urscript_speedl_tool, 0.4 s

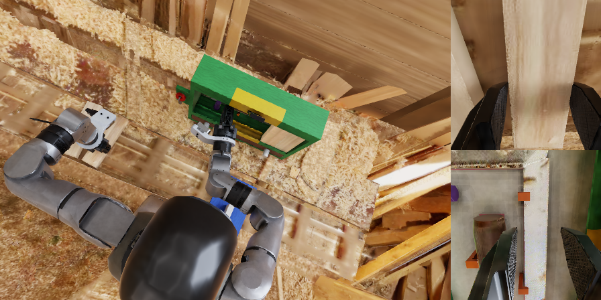R 120 676 286, 14 -1 99, 1 -100 -1, 34. L -242 834 201, 1 100 0, 89 -1 -45, 46. Camera 857, 16 96 23, 99 -16 0

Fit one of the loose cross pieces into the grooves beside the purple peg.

speedl(in_tool([-0.012, -0.010, -0.090, 0.18, 0.04, 0.10]), a=5) # right
rq_move(146) # right
speedl(in_tool([0.027, 0.004, -0.077, 0.00, 0.04, 0.03]), a=5) # left
rq_move(255) # left
